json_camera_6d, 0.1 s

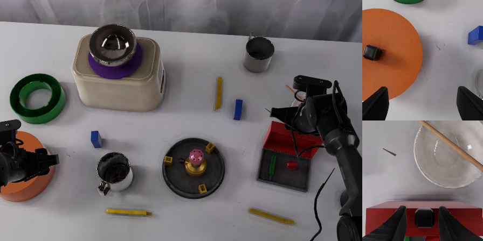R 293 9 944, 7 14 99, 97 23 -11, 32. L -337 94 837, -7 4 100, 99 -15 7, 67. Camera 981, 0 -44 -90
{"right": {"position": [0.293, 0.009, 0.944], "rotation": [0.245, -0.962, 0.122, 0.967, 0.233, -0.106], "gripper": 0.032}, "left": {"position": [-0.337, 0.094, 0.837], "rotation": [-0.157, -0.987, 0.031, 0.985, -0.154, 0.073], "gripper": 0.067}}

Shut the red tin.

{"right": {"position": [0.293, 0.015, 0.951], "rotation": [0.246, -0.959, 0.141, 0.966, 0.231, -0.112], "gripper": 0.032}, "left": {"position": [-0.337, 0.094, 0.837], "rotation": [-0.157, -0.987, 0.032, 0.985, -0.155, 0.072], "gripper": 0.068}}
